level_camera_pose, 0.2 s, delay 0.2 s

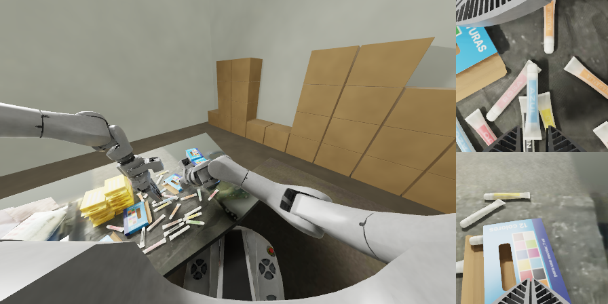R -259 513 544, -54 64 55, 71 0 70, 0. L -332 505 424, 19 98 9, 44 0 -90, 21. Base. Camera 554, 0 51 86, 100 0 0
R435628386446564555571500570000 L417626356519598509544500410021 B500500500

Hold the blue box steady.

L417629356519598509544499410022
